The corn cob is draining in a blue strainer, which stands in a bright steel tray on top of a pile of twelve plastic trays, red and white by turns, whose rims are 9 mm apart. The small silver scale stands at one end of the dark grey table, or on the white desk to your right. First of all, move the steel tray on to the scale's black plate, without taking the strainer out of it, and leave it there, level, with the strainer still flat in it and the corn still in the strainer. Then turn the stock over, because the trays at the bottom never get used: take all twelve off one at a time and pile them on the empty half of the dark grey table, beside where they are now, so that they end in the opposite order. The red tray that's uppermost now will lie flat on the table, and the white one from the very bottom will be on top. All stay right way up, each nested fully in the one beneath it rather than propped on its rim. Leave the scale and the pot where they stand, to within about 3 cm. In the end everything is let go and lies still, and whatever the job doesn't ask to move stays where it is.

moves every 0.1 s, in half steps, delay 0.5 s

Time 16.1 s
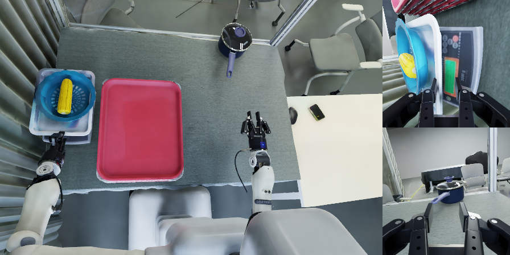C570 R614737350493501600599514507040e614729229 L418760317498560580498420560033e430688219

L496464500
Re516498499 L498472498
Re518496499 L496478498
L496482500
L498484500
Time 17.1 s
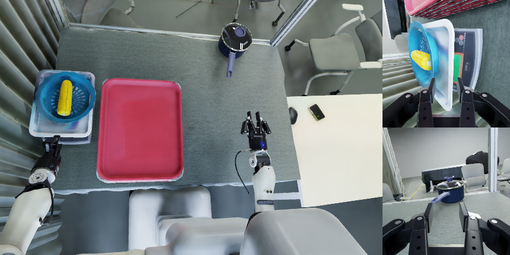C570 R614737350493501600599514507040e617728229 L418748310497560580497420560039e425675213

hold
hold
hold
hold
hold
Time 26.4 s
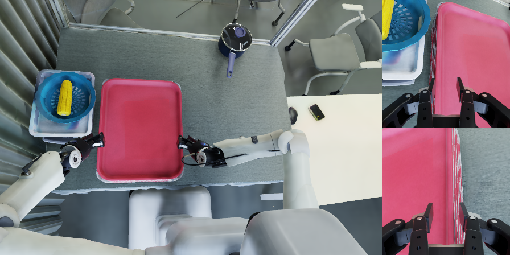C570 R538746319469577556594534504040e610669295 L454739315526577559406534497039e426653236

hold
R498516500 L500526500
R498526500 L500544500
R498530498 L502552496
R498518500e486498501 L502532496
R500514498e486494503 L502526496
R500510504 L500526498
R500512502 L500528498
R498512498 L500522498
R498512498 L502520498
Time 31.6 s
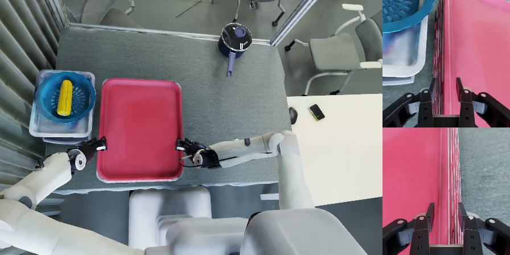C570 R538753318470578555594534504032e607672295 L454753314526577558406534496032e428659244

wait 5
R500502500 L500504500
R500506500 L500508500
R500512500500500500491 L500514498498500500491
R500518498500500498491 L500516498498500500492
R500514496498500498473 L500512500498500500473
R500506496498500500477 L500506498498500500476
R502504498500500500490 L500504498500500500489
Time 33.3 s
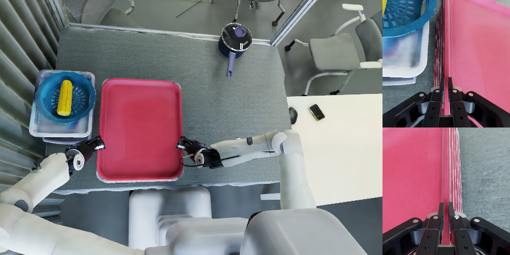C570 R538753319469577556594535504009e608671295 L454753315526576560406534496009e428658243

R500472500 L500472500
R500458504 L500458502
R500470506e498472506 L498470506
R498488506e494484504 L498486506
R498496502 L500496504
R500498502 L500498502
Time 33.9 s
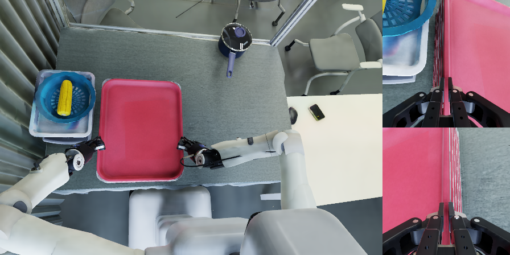C570 R538750318469577556594534504009e608670295 L454751314526577558406535496009e427657242

L500498504
L500498504
hold
R502498500 L504496502
R506496500 L508496502
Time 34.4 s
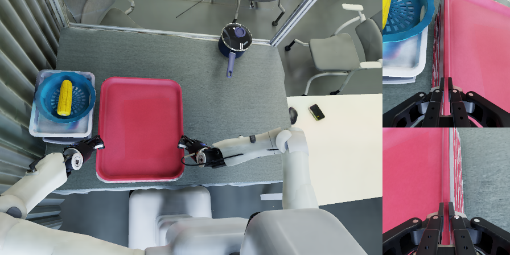C570 R538747319469577556594535504009e609666296 L454747314526577559406535496009e427656240

R534496502 L536494504
R560496505 L562494505
R574498506 L576494508
R576498506 L576496508
R574500506 L574496506
R574502504 L574498504
R574502504 L576500504
R574502504 L576500506
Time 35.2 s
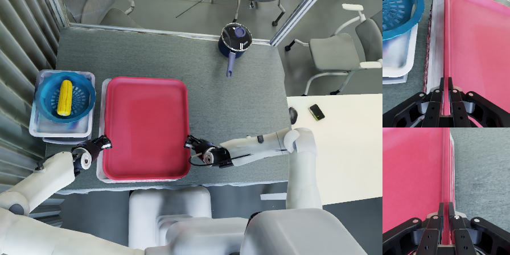C570 R548746320469576556594535505009e617663295 L464746315525577559406534495009e428656243

R574500506 L574500504
R574500504 L576500504
R574500504 L574500504
R574502504 L574500504
R576502506 L576500504
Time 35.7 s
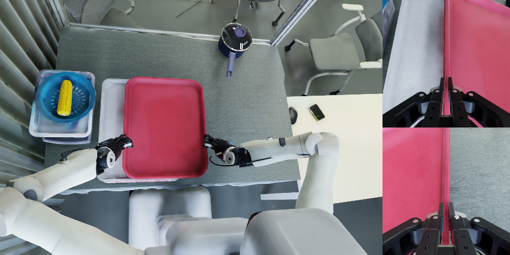C570 R566746321468576556594535505009e632659290 L482746317525577559406534495009e433658253

R574502504 L576500504
R574500506 L574500504
R576500506 L576500504
R574500506 L574500504
R574500506 L574500504
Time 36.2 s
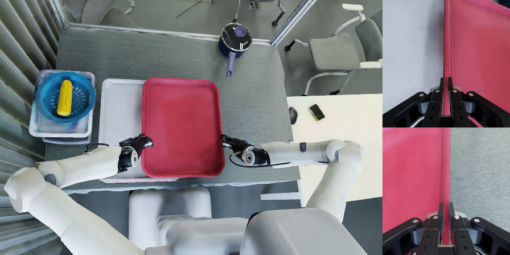C570 R585746322468576556594535505009e645654284 L500746318525577559406534495009e441663263

R576500506 L576500504
R574500506 L576500504
R574500506 L574502502e564506539
R576500506 L576502502e568498540
R574498506 L574496506
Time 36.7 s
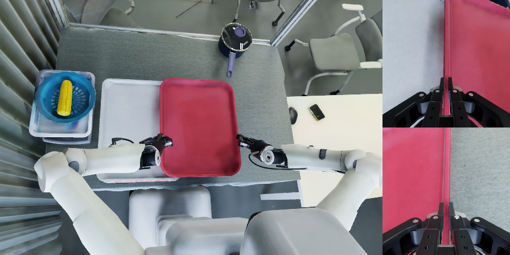C570 R603746323468577556594535505009e655650275 L519746320525577559406534496009e452668274

R574500506 L574498506
R574500508 L574500506
R574500506 L574500502e573494526
R572506506e520514471 L572508502e579490524
R572514506e515520477 L572510508
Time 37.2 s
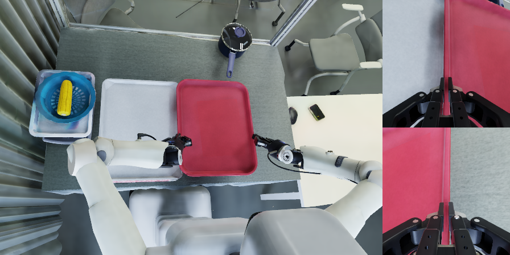C570 R621746325468577556594535505009e663649266 L537746321525577559406534496009e468671282

R570520502 L570516504
R560536499 L560532501
R550550501 L550548499e562524497
R534564498 L534562496e550532493
R522572497 L522568497
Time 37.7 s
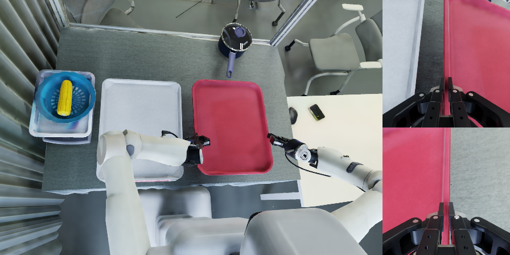C570 R639747327468576557594535505009e667651261 L555747322525576559406534496009e485673287

R510574495 L510572495
R504566492 L504564494
R500554494 L500552494
R500544494 L500542496
R500536496 L500534496e503534484
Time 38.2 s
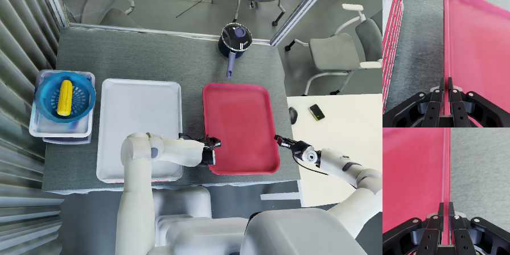C570 R651759328469576557594535505009e665659264 L567759324526576560406535496009e498679287

R500530496 L500528496e499534484
R498524496 L498526494
R498518498 L498520496
R500516498 L500516498
R500516498 L500516498
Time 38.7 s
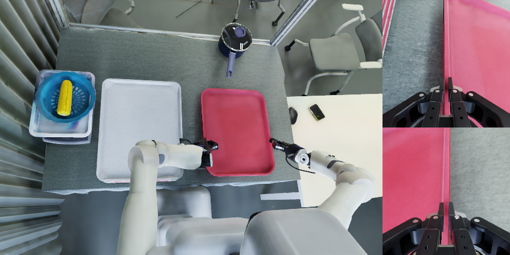C570 R651771327469576557594534505009e660670268 L567771324526576560406534497009e503687284

R500518496 L500518496
R500518496 L500518496e499522488
R500512496 L500512496e497520490
R498506496 L498508494
R498504496 L498504496
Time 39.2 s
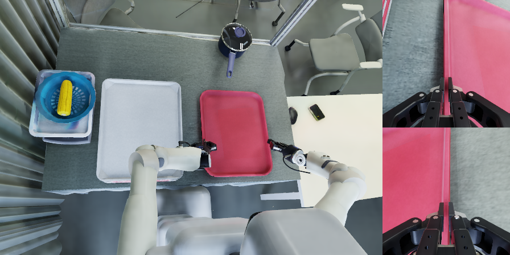C570 R651775328469576557594534505009e658674269 L567775323526576559406535496009e503692281

R498504496 L498504496
R498504496 L498504496
R498504496 L498504496
R498504496 L498504496
R498504496 L498504496
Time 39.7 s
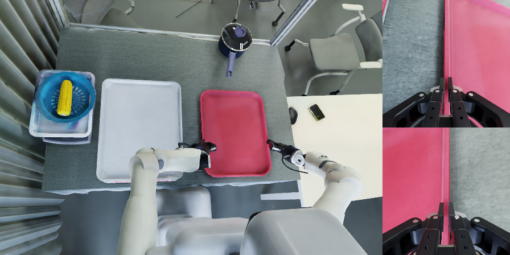C570 R651777328469576557594534505009e657675269 L567777323526576560406535496009e503694280

R498500496498500500522 L498502496500500500522
R498498496498500500522 L498500496500500500522
R502478500500500500516 L500480500500500500517
R504460500 L500460504
R504466504 L502462508
R504480504 L502478508
R502448500 L500446506
R502408500 L498404506
R493400510 L491400512
R482416509 L483418509
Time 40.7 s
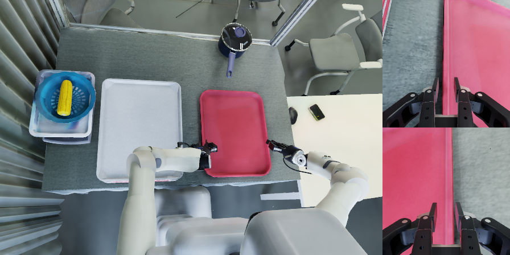C570 R651772327469577556594535504029e660669268 L567773322526577559406535496029e500691282

R466434504 L464436504
R454444504 L452444503
R440464501 L438464505e451442511
R434478499 L432476504e451440509
R430486496 L428480506
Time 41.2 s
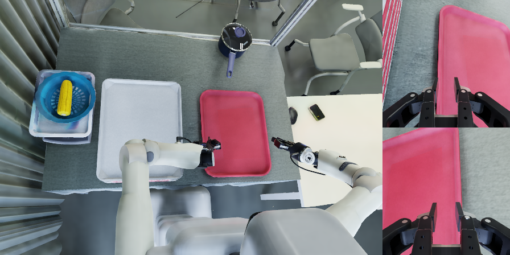C570 R649756326469577555594534504029e665657263 L565756322526577558406534496029e493683285

R428490498 L430488502
R426494498 L430494500
R428496496 L428496500e448468489
R428500494 L428496500e451466485
R426502494 L428492502
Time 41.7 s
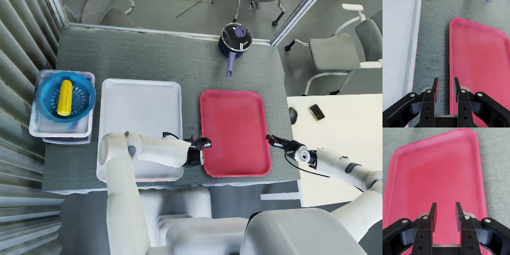C570 R634748325470577556594534504029e666651262 L550748321526577559406535496029e480672286

R426500494 L428494500
R428500492 L428496500
R426502492 L428496500
R426502492 L428496500
R426502492 L428494500
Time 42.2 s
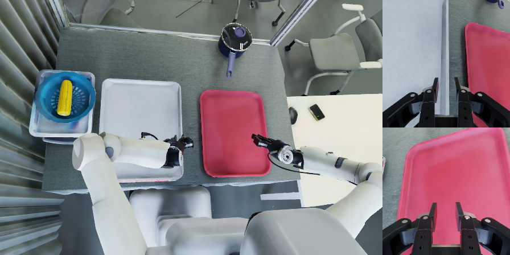C570 R616747325470577557594534504029e661651268 L531748320526577559406535496029e465666282

R426502494 L428494498
R426500492 L430494500
R426500492 L428496500
R426502492 L426496500
R426502492 L426496500
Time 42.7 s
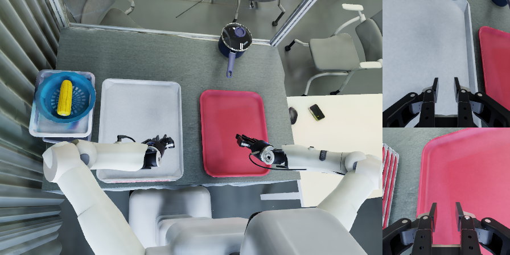C570 R597747323470577557594534504029e653654277 L513748318526577559406535496029e452661275

R426502492 L428494502
R426500492e455528524 L426494502
R428500494e455528520 L428496502
R428502494 L428496500
R426502494 L426496500
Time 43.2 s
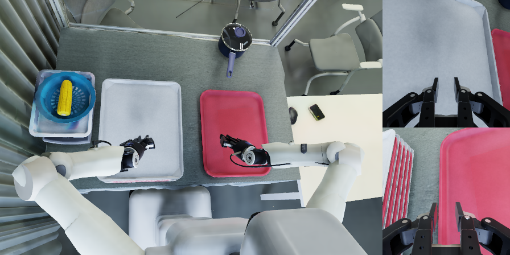C570 R579747322470577557594534504029e642658285 L495748317526577558406535496029e441657265

R428502492 L426496500
R430502492 L428496500
R436504495 L436496501
R444504495 L444498503
R456502496 L456498502
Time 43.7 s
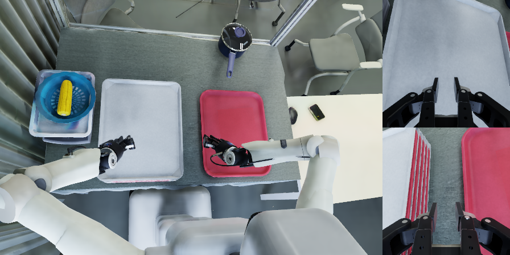C570 R560747321470577556594534504029e629664291 L477748316527577558406535496029e434654255

R474500499e470494506 L474496503
R480504499e472494507 L480500503
R480506503 L480504503
R480508501 L478506501
R486508499 L484504501
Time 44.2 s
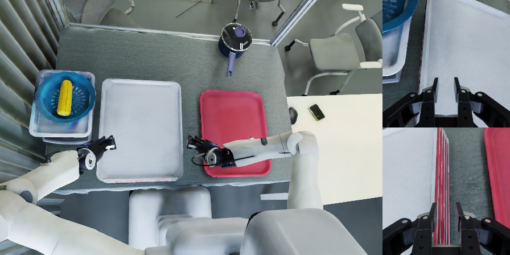C570 R545748319469577556594535504029e616668294 L461749315526577559406535496029e430653248

R486504499 L486504501
R486504499 L486504499
R486506499 L486504499
R488506499 L488504501
R494502500e488494501 L492502502
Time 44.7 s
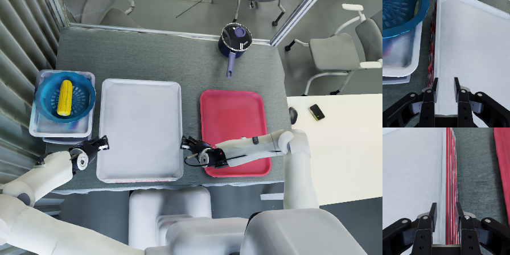C570 R541750319469577556594534505029e611669295 L457750315526576559406535496029e429653247

Re492492502
R502498504
hold
hold
R500512504 L502510504
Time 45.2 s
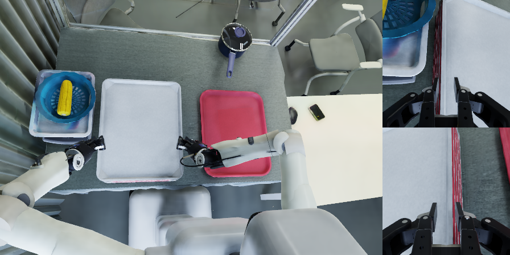C570 R538751318469577556594535504029e608670295 L454751315526576559406535496029e429654247

R502524506 L502522506
R502526500498500500493 L504524504500500500492
R500520498498500500493 L504518502500500500492
R500510498500500500473 L504508502500500500473
R500506496500500500477 L502500502500500500477
R500502498500500500490 L502498504500500500489
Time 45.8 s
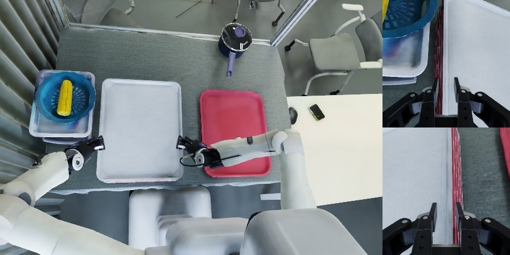C570 R538753320469576557594535505029e607670295 L453753315526576559406535496029e430654248

R500502498498500500494 L502498504500500500493
R500502498498500500494 L502498504500500500493
R500502498498500500494 L500498504500500500493
R500496498 L500492502
R500488498 L502484502
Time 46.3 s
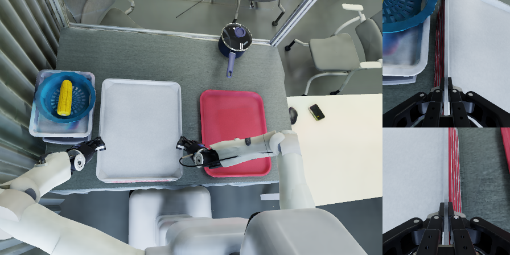C570 R538755320469576557594535504007e607672295 L454755315526577559406534496008e431656250

R500470500 L502470502
R498458502 L500456504
R498470504 L500468506
R498488504 L500486504
R500496500
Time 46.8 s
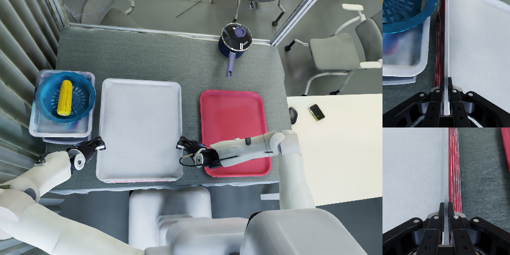C570 R538754319469577556594535504007e607671295 L454754315525577558406534496008e430655249

hold
R498496502
R498496502
hold
hold
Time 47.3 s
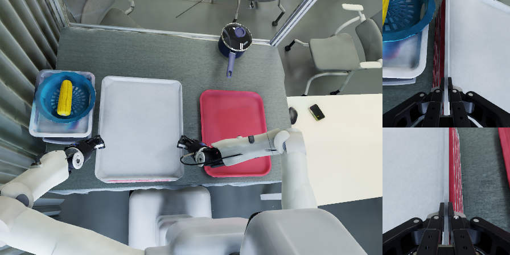C570 R538749319469577556594535504008e610667295 L454749315526577559406534496008e430652247

hold
R514496501 L516498501
R530494502 L532494502
R552494507 L554494507
R568496508 L570496508
R574498508 L576498506
R574498506 L574498506
R574500506 L576500506
R574500506 L576500504
R574500504 L576502502
R574500506 L576502504
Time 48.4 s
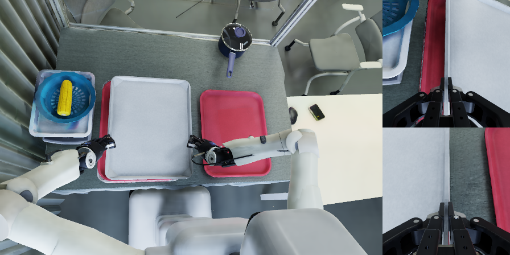C570 R551748320469577556594535504007e619664294 L467748316525577559406534496008e432652251

R574500506 L574502504
R574500506 L576502504
R576500506 L576502502
R574500506 L576502502
R574500506 L576502502
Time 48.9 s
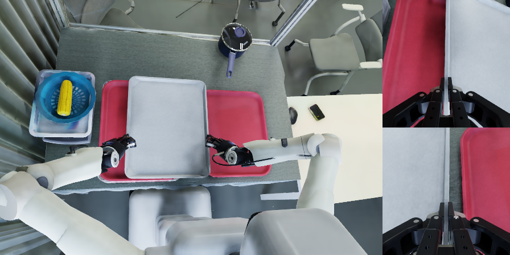C570 R569748321469577556594535505007e634659290 L485748318525577559406534496008e438654260

R574500506 L576502502
R574500506 L576502502
R574500506 L576502502
R576498506 L576500502
R574498506 L576500502
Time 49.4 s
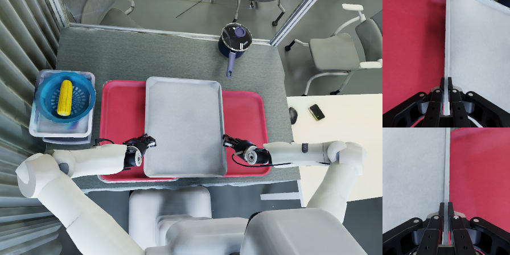C570 R587748323469577555594535505007e646654283 L503748319525577559406534496008e447658270

R574498508 L576502504
R576500506 L576502502
R574500506 L576502502
R574500506 L576502502
R576498506 L576502502
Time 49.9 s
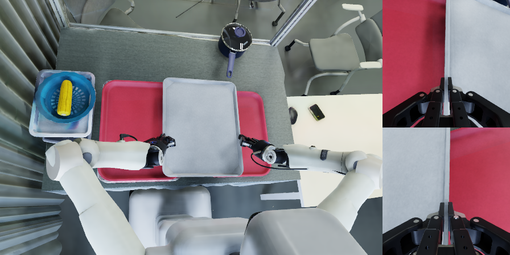C570 R606747324469577555594535505007e656651274 L522747320525577559406534496008e459663279

R574498506 L576502500
R574502506 L574504500
R574504506 L576506502
R574506504 L574508500
R568518502e513522483 L570520498
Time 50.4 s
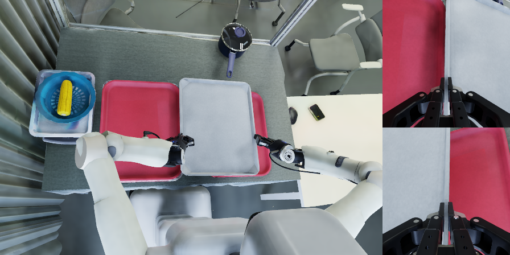C570 R624747325469577555594535505008e663650266 L540747321525577559406534496008e473668285

R566532501e506530492 L566532497e572520504
R554550499 L554550495e564528497
R540562498 L542560496
R522568495 L522568495
R510564495 L510564493
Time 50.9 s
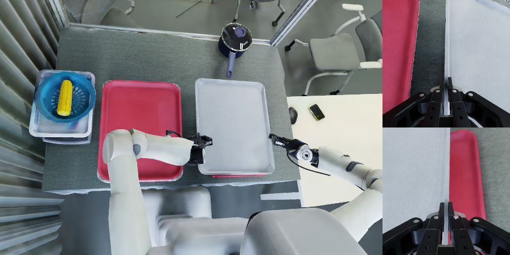C570 R642748327469577556594535505007e666652262 L558749323525576560406534496008e488673288

R504556494 L504554492
R504544494 L504544494
R504536494 L504534494e505538484
R502528496 L502528494e499536484
R500524496 L500526492
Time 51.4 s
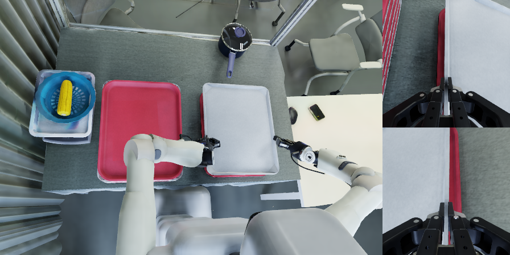C570 R651762328469577556594535504007e664661265 L567763324526576559406535496008e500681286

R500520498 L500520496
R502518496 L502518496
R502516496 L502518496
R502516496 L502518496
R500516498 L500516498e499524488
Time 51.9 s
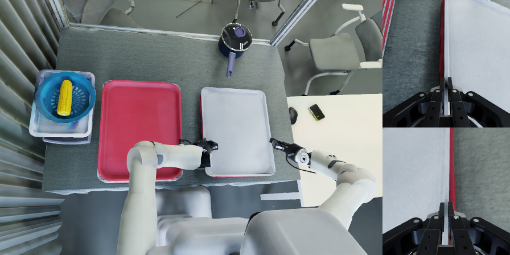C570 R651770327469577556594535504007e660669268 L567770323526576559406534496008e502688283

R500510498 L500510496e497520490
R500506496 L500508494
R500502496 L500504496
R500502496 L500504496
R500502496 L500504496
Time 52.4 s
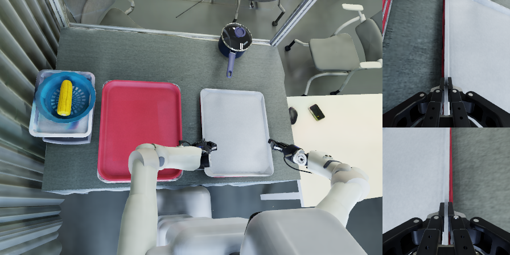C570 R651774328469577556594535504007e659672268 L567774324526576560406534497008e503690282

L500504496
L500502496
L500502496
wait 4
R500502500500500500523 L500500500500500500523
R500502500500500500524 L500500500500500500523
R502482502500500498517 L500482500502500500517
R502464502 L500464500
R502440506 L498440508
R500428506 L495428510
